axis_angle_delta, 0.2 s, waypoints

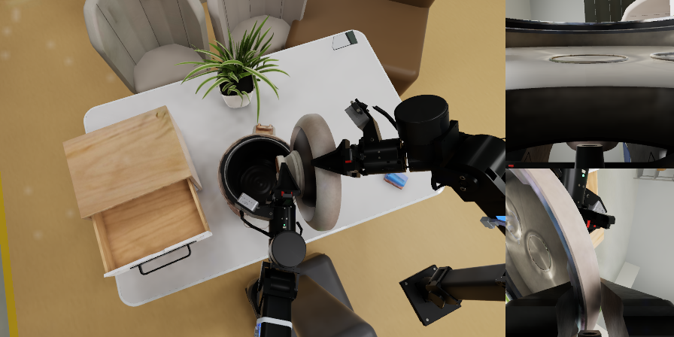R 372 -27 546, 40 73 -55, 8 57 82, 16. L 408 20 440, 91 -41 -4, -1 7 -100, 43. Camera 271 151 1064, 26 -11 -96, -39 -92 0

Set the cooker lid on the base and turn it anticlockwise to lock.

right position: -0.1 0.0 -0.8; rotation: -0.80 0.52 0.30 1.4; gripper: 0.0
left position: -0.1 -0.2 0.8; rotation: -0.63 -0.73 -0.28 1.8; gripper: 0.0
